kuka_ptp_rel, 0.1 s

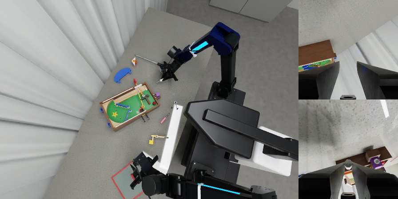R joints -16 119 53 -7 -43 -49, 372 -221 61, 36 64 -68, -69 67 26, 14. L joints 18 67 30 -2 14 46, 326 313 218, 77 0 -64, 36 82 44, 30. Camera 303 190 962, 11 -26 -96, -92 -39 0

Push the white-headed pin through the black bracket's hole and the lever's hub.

R: PTP_REL {A1 1.11, A2 0.08, A3 2.10, A4 -3.45, A5 0.42, A6 7.69}
R: GRIP(0.0)
